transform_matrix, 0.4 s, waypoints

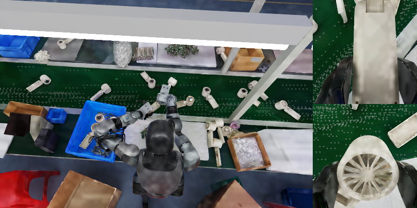R 399 13 137, 47 -4 -88, -19 -98 -6, 56. L 340 88 106, 65 -52 -56, -72 -66 -21, 43. Camera -189 15 1108, 50 3 -87, 10 -100 2
right matrix: 0.864 -0.190 0.467 0.399 -0.194 -0.980 -0.039 0.013 0.465 -0.057 -0.883 0.137; gripper: 0.056
left matrix: 0.257 -0.718 0.647 0.340 -0.539 -0.662 -0.521 0.088 0.802 -0.215 -0.557 0.106; gripper: 0.043

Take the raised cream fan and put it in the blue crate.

right matrix: 0.853 -0.171 0.492 0.402 -0.173 -0.984 -0.042 0.016 0.492 -0.050 -0.869 0.145; gripper: 0.082
left matrix: 0.257 -0.720 0.644 0.340 -0.538 -0.660 -0.524 0.088 0.803 -0.213 -0.557 0.106; gripper: 0.000
